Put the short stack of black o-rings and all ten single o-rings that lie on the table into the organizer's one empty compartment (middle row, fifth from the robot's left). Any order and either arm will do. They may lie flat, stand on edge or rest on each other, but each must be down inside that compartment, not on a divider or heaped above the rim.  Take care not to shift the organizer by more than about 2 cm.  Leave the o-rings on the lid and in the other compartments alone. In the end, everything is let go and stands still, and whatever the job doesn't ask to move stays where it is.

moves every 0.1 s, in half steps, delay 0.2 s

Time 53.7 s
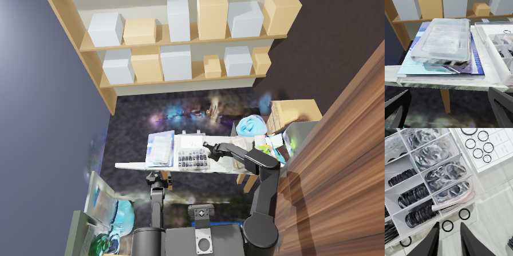C556 R517830415457588521544499590026e585746360 L440818382495539592600501505099e436812261

R502510498
R502506498
R502506500
R502506498
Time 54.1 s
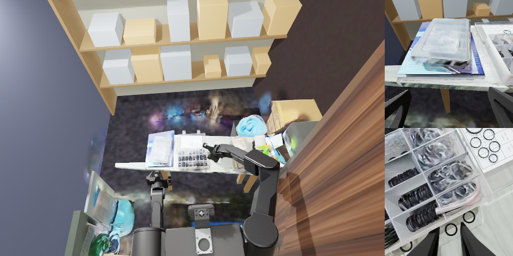C556 R517831414456587521544500590026e584747359 L440818382495539592600501505099e436812261

R502506498
R502506498
R502506498
R500506498
R502508498500502498488
R502508496500502498488
R504508496500502500488
R506508498498502500495
R506508498498500500495
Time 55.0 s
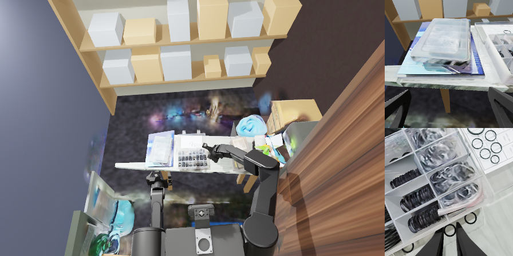C556 R516831414457587522544499590015e584747359 L440818382495539592600501505099e436812261

R506508498498502500495
R506506498500502498505
R520496499
R536488500
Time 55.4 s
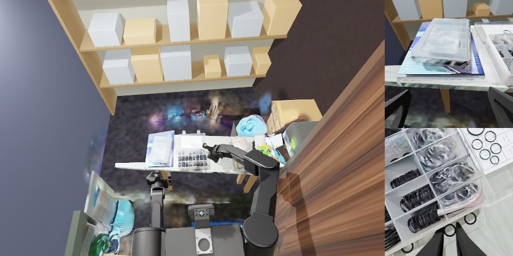C556 R516831414456587521543500590015e585747359 L440818382495539592600501505099e436812261

R538464501
R544442507500504500500
R515416511502520502500
R487398513504534502500
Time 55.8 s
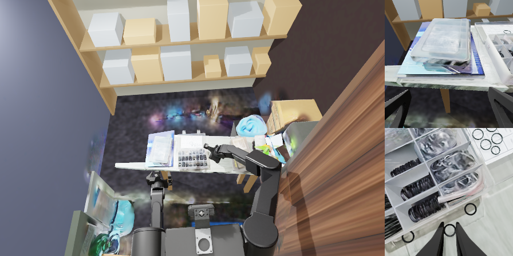C556 R521830412458589520544501590015e588745358 L440818382495539592600501505099e436812261

R436416494504532506500
R411444488504532506500
R399472483502530506500e449536513
R377482474499526508500e429548515
